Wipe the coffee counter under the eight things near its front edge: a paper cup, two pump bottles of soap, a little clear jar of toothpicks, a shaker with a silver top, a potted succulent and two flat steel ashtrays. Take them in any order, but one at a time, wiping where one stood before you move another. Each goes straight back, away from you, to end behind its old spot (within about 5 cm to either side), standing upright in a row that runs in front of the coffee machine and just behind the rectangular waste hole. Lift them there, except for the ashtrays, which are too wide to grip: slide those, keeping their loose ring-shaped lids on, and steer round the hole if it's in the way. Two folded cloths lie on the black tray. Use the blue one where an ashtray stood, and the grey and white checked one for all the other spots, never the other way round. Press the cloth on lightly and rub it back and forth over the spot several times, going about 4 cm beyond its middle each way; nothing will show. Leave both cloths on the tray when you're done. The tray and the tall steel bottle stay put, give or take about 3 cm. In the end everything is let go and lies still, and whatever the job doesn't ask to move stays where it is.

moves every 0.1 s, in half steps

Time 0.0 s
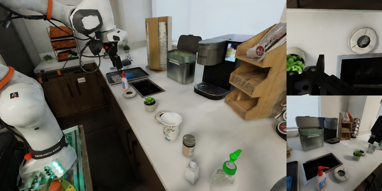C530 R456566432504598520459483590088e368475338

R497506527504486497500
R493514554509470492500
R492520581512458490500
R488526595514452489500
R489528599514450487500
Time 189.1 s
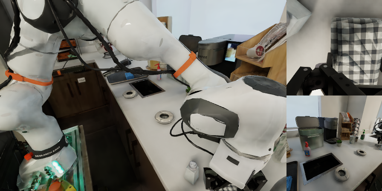C530 R544619300499600500599501489066e451497349

R496502503
R496502501
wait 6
R521510517
R544520533
R556522541
R567520543
R568518541
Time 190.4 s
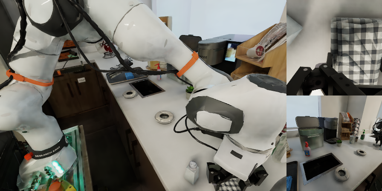C530 R549620305499600501599501489066e453499350

R545508525
R521500506
R487500482
R459500465
R438500448
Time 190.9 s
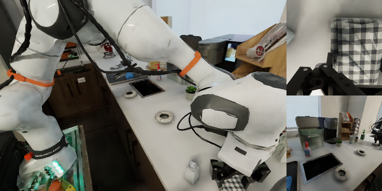C530 R550620306498600501599502488066e453500350

R415500434
R402500430
R399498433
R407498443
R414498452
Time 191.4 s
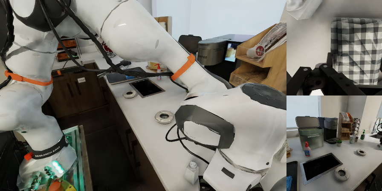C530 R537620295498600501599502486066e449496347

R454508480
R489518504497496496490
R525518528495496497490
R553516546496496499490
R573516558
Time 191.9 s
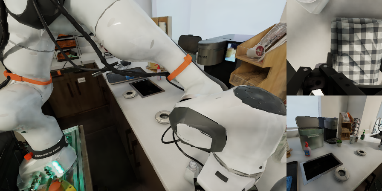C530 R536620296499600502599501487066e448495347

R589516566
R595516565
R596516560
R588516551
R581516543
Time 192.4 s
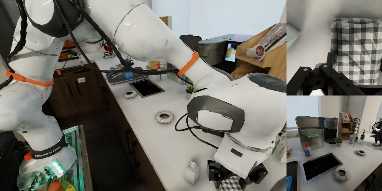C530 R550620307499600502599501488066e453500350

R543508515
R511500492
R472500468
R447500451
R426500436
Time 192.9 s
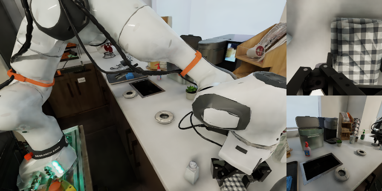C530 R552620307499600501599502487066e454501350

R408500429
R395500423
R394498429498494498490
R402498442498494498490
R412498451498494498490
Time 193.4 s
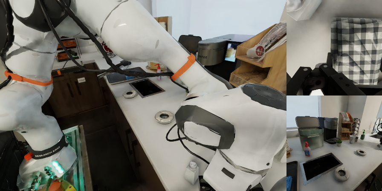C530 R539620296498600502599502486066e449496347

R452508480495494497490
R486518502495494497490
R525518528496494499490
R551516546496494499490
R572516560496494499490
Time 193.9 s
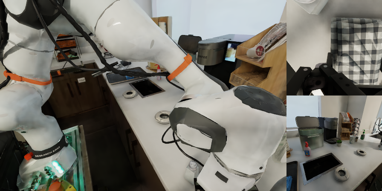C530 R537620296500600502599501487066e448495347

R587516566494496499490
R595516565494498501490
R594516559
R588516549
R580516539
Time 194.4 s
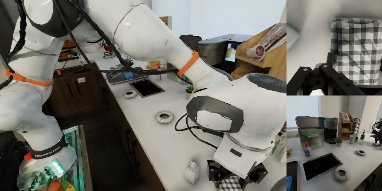C530 R550620307500600502599501487066e453499350

R543508513
R508498490
R472498466
R446498449
R426498436
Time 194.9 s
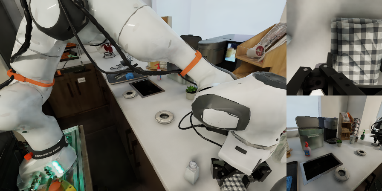C530 R551620306499600502599501486066e454501350

R408500427
R398500427496494499490
R397498433496494499490
R402498442496494499490
R412498451496494499490
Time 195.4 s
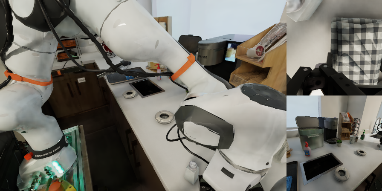C530 R538620295499600502599501485066e449496347

R451508478496494499490
R479518496496494501490
R520516521496494499490
R545514539496494499490
R566512553494494499490
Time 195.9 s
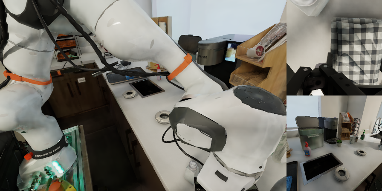C530 R537620296500600502599500486066e448494346

R561512544494494501490
R562510538494496501490
R556510531494498503490
R553508525494498501490
R551508524494498501490
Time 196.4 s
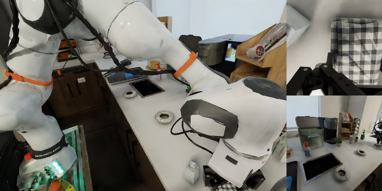C530 R545620303500600503599500487066e451497348

R546508520494498501490
R540506517494498501490
R535506514494498501490
R533506513494498501490
R528506509494500501490
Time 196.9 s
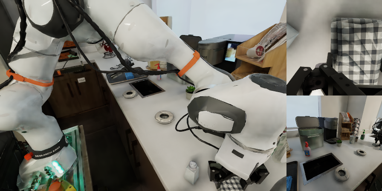C530 R550620306500600503599501488066e453500349

R528504509494500501490
R528502509494498501490
R526502508494498501490
R523502506494498499490
R519504503494498499490
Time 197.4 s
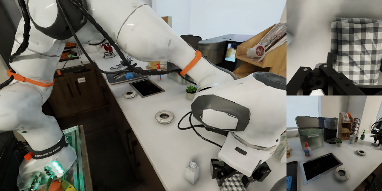C530 R552620308499600503599501488066e454501350

R516504501494498499490
R514502502494498499490
R514502502494498499490
R514502502494498499490
R514502502494498499490
R514502502494498499490
R508502501496500501522
R500500500500500500522
R500472500500500500522
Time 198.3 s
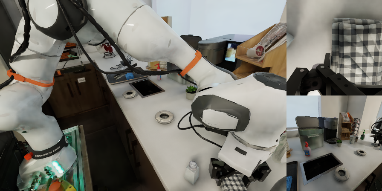C530 R551621308499600503599502488076e454501350

R502442498500500500516
R504410497498498498507
R501386496497496496500
R482382501490482492500
R463390509486470490500
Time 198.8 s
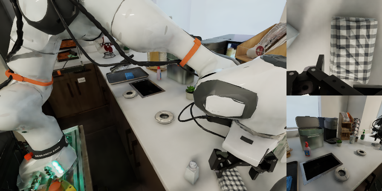C530 R552610308500600503600501491088e450496349

R443414520482458489500
R428436527481452487500
R422452530479448485500
R418460529479446483500
R418460531477446486500
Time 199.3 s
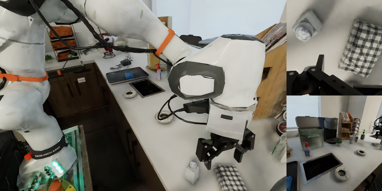C530 R542602312505600492598496517088e437485351

R418460533479446485500
R419458535479444485500
R423458534479444485500
R440464527486458488500
R446466528488462490500
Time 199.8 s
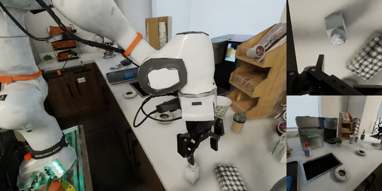C530 R531599316512598482590497543088e423477350

R454466526488464490500
R459468523486464490500
R469474522490472492500
R473476521492476491500
R479476520494480491500
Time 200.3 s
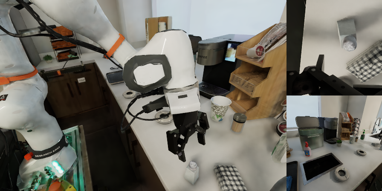C530 R524596318516596477581500558088e413474347

R481476520494480491500
R483478521494480491500
R483478521494480491500
R483478521494482491500
R485478521496484491500
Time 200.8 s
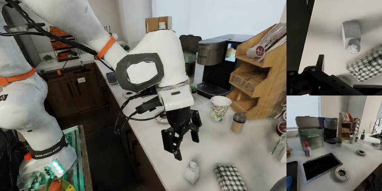C530 R521595319518595475576503565088e409473345

R491480520498488490500
R497482519499492492500
R501484518501494492500
R503484516501494492500
R503486516501494492500
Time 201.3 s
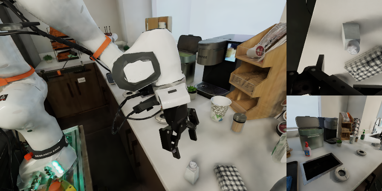C530 R520595320520595474574503567088e407473344

R500486512501496494500
R499490508
R499494504
hold
R501502496
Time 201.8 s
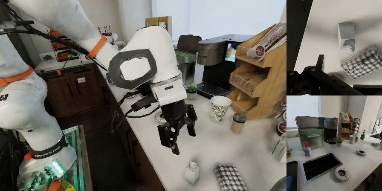C530 R520592322523594475573500568088e404472343

R501504496
R502504498
R504502497
R504502499
R504502499
R504502497
R504502497
R504502497
R504502497
R504502497
R504502497
R504500497
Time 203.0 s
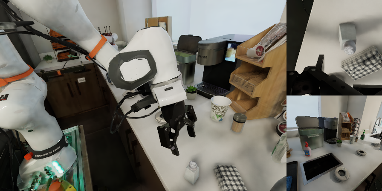C530 R520593322523594475573500568088e404472343

R504498499
R504498499
R504498499
hold
hold
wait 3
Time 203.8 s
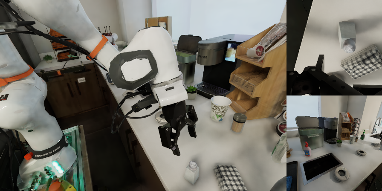C530 R520593321523594475573500568088e405472344

R505520495500498500476
R510542488500498500476
R517562481500498500478
R518576476500498502488
R520576476
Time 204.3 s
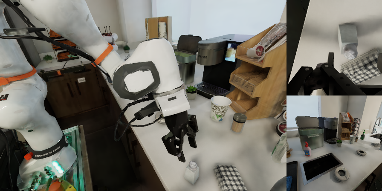C530 R522600320524594475573500569064e412474346

R520566476500496502500
R520554476
R515534481
R511526482
R510520486
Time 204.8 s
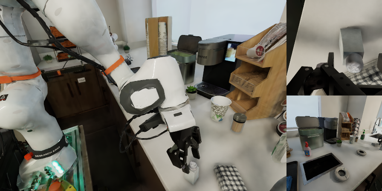C530 R525609317523594475572501569064e422477349

R508518486
R506520489
R506520491
R506520491
R507520493502496500500
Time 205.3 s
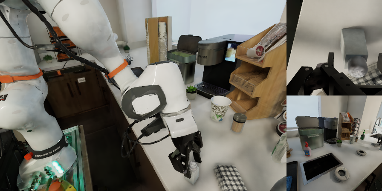C530 R526612316523594475572501569064e425478350

R505514493
R503510495
R501504496
hold
hold
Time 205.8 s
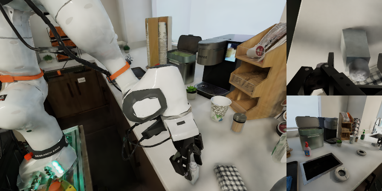C530 R526614315524594475572501570064e427479351

hold
hold
hold
hold
hold
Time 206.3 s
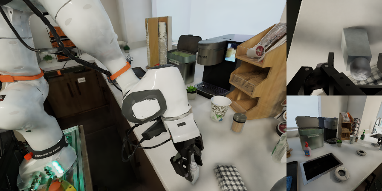C530 R526614315524594476571500570064e427479350

hold
hold
R498498502500500500460
R498498502500500500460
R498498502500500500460
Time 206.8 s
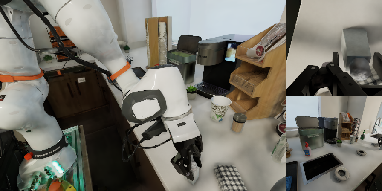C530 R526614315524594476571500571052e427479350

R498498502500500500460
R498498502500500500460
R498498502500500500467
R498498502500500500470
R498498502500500500470
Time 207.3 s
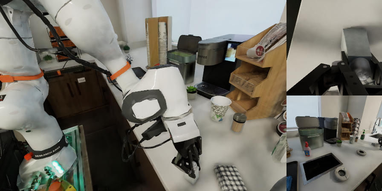C530 R526614315524594476571500571030e426479350

R498498502500500500470
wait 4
R501470504
R503444506
R517438525
R530442543
R543462559498504502490
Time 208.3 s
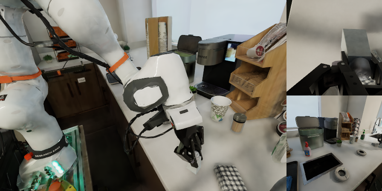C530 R530606320526594477570498571030e422477350

R551484570496506503490
R558498573497506505490
R561508570497506505490
R568514565497506505490
R574518564497508505490
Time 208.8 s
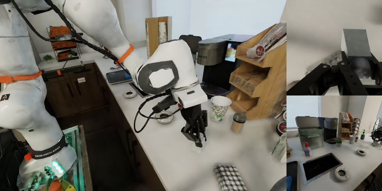C530 R537603333526594477570498571030e424478353

R582520561497508505490
R585520558496508503490
R594520550496508503490
R597520544496508503490
R603520533497508505490
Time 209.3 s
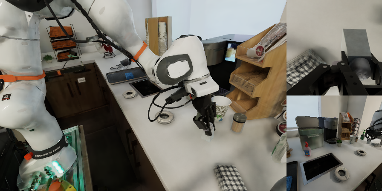C530 R552602346525594476571499570030e433484360

R610522525497508505490
R614522512499508504490
R616524500499506504490
R618526487499506504490
R619528481499504504490
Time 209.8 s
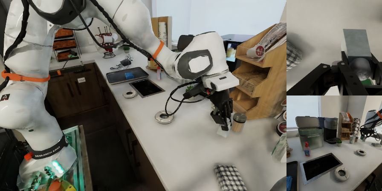C530 R569602349524594475574499567030e444493364

R619528481
R619528483
R615532484
R607534487
R591536488501502504490
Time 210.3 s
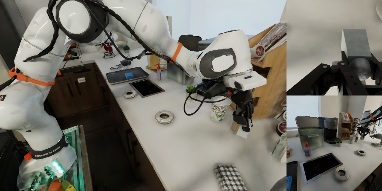C530 R586602346524593473575500567030e456505364

R574546491
R558554494
R544556496
R534552498
R524548498
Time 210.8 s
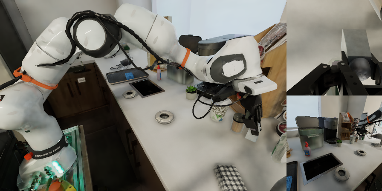C530 R594607345524593472575500566030e462515363

R518544497505500505490
R512542498505500505490
R509542496505500505490
R508544497
R508540499
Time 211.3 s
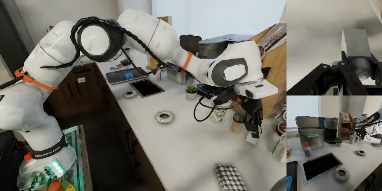C530 R595610345523593473575501566030e464518363

R506536499
R508530499
R506526499
R506524497
R506524497
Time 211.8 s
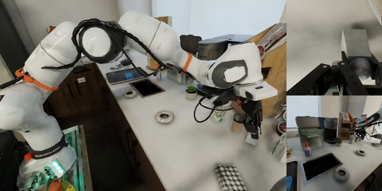C530 R595612345523594473575500566030e464519363

R506522497
R506516497
R504508499
hold
hold
